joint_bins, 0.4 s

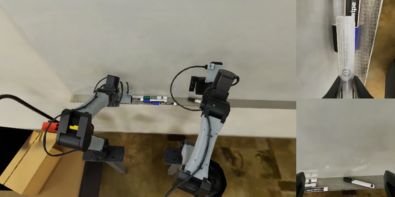R joints -20 51 65 -48 -16 -9, 270 -259 311, 85 -1 -53, -3 -100 -2, 98. L joints -10 79 41 -26 -7 78, 301 177 53, 44 5 -90, -90 -4 -44, 16. Camera -177 -42 965, 47 3 -88, 4 -100 -1

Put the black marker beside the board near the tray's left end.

128 128 128 128 128 128 255 181 121 121 133 154 175 26
